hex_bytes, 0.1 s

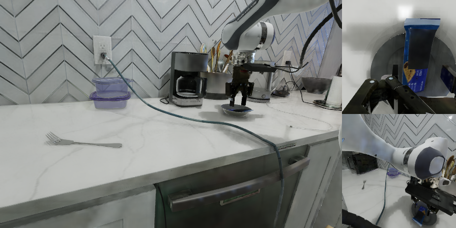R 306 204 801, 3 100 -7, -90 0 -43, 64. Camera 251, 2 31 95, 100 -6 0

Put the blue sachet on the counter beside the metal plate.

7FC80183580080080046B
